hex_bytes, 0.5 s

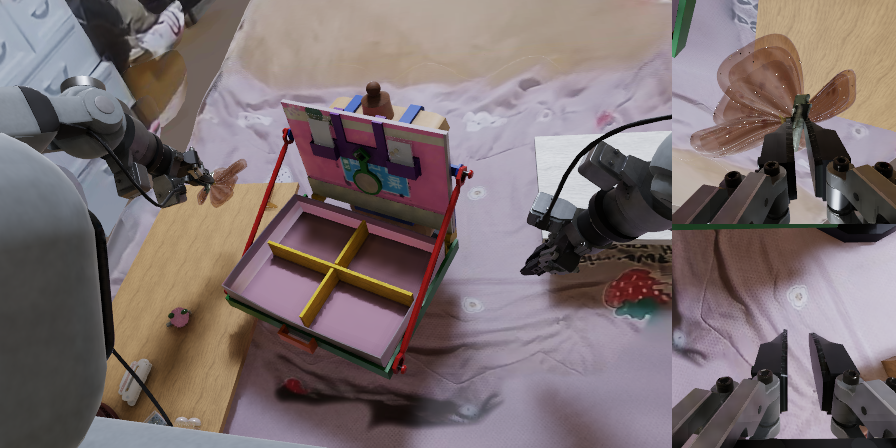R 146 674 460, -44 86 26, 52 0 86, 17. L -384 616 703, 15 86 48, -98 21 -7, 7. Camera 860, -16 74 66, 98 22 0

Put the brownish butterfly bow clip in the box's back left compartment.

800800800800800800D329435A366F7E97BD972FFF
